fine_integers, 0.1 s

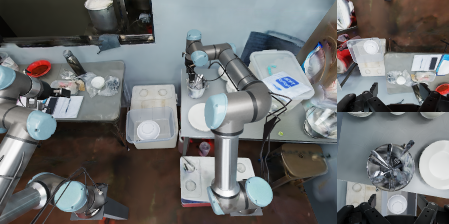R 696 -165 188, 0 1 -100, -99 -11 0, 87. L 382 461 424, 48 2 -88, 1 100 3, 88. Camera -133 -27 1054, 55 0 -84, -2 -100 -2
69643,-16463,18759,-23334,20995,108,8737,38168,46074,42393,166,26436,336,8760

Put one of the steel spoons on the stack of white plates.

69961,-16136,18167,-23561,20797,59,8737,38169,46075,42394,166,26436,336,8760
